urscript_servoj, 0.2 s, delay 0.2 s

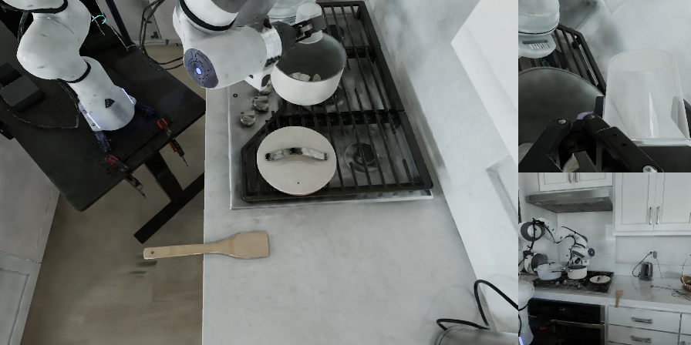R joints 36 4 -17 -118 85 116 18, 529 396 252, 2 96 -28, 72 18 66, 62. Camera 846 -145 705, -30 34 -89, 75 67 0
servoj([0.6278, 0.0640, -0.2986, -2.0654, 1.4808, 2.0181, 0.3120])
rq_move(74)

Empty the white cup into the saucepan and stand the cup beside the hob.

servoj([0.5691, 0.0936, -0.3460, -1.9702, 1.3062, 1.9566, 0.2016])
rq_move(190)
